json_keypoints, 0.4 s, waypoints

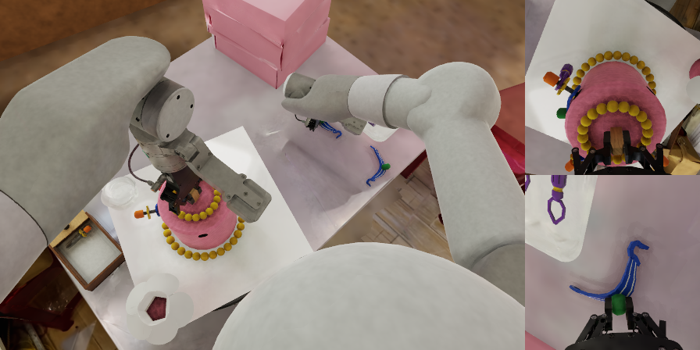R 545 -380 23, 14 -39 -91, -54 74 -40, 16. L 358 40 345, -1 -1 -100, -53 85 0, 14. Camera 108 37 897, 37 -19 -91, -47 -89 0
{"right": {"points": [527.9, -333.1, 132.1, 554.1, -393.1, 30.0, 535.0, -366.7, 15.8]}, "left": {"points": [358.9, 41.0, 464.7, 348.7, 54.2, 344.6, 366.6, 25.4, 344.7]}}

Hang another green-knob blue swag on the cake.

{"right": {"points": [527.4, -332.9, 131.8, 550.0, -387.9, 27.0, 538.2, -371.4, 18.2]}, "left": {"points": [360.1, 43.3, 465.5, 351.6, 49.4, 345.5, 366.9, 36.6, 345.4]}}
